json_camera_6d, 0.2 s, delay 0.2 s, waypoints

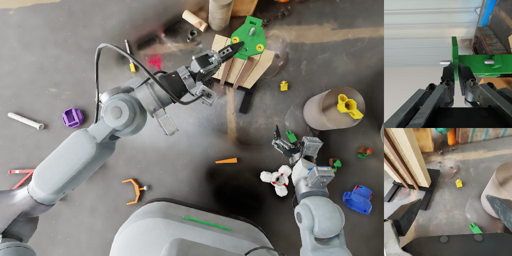R 330 -6 733, 8 -75 66, 100 6 -6, 101. L 104 -179 486, 86 -52 -1, 5 7 100, 8. Camera 967, -5 -7 -100
{"right": {"position": [0.330, -0.006, 0.733], "rotation": [-0.004, -0.660, -0.751, 0.997, 0.059, -0.057], "gripper": 0.101}, "left": {"position": [0.104, -0.179, 0.486], "rotation": [0.515, 0.853, -0.082, 0.051, 0.065, 0.997], "gripper": 0.008}}

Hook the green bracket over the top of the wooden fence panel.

{"right": {"position": [0.330, -0.006, 0.733], "rotation": [-0.004, -0.660, -0.751, 0.997, 0.059, -0.057], "gripper": 0.101}, "left": {"position": [0.105, -0.178, 0.503], "rotation": [0.514, 0.853, -0.089, 0.050, 0.073, 0.996], "gripper": 0.000}}
